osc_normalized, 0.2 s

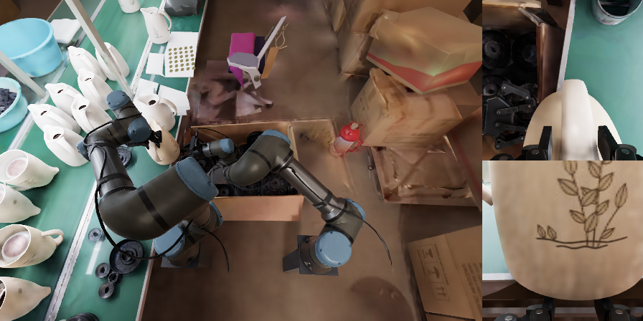R 481 406 -5, 0 94 -35, 100 0 0, 40. L 417 462 189, -1 -5 -100, -17 99 -5, 45. Camera -120 22 1088, 47 3 -88, 5 -100 -1

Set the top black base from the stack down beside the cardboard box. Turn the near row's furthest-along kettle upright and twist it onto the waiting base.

[0.000, 0.000, 0.000, 0.000, 0.000, 0.000, 0.09, -0.001, 0.000, 0.000, 0.007, -0.003, 0.000, 0.89]
